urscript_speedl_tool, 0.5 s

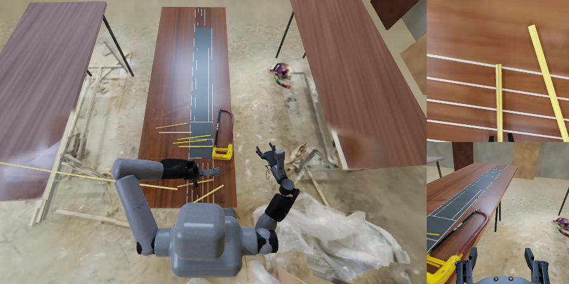R 303 1008 428, -27 23 93, 96 1 28, 70. L -94 1207 266, 1 100 0, 20 0 -98, 20. Camera 1226, 1 91 41, 100 -1 0

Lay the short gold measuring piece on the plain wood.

speedl(in_tool([0.000, 0.000, 0.000, 0.00, 0.00, 0.00]), a=5) # right
rq_move(0) # right
speedl(in_tool([0.001, 0.000, 0.011, 0.00, -0.01, 0.00]), a=5) # left
rq_move(255) # left
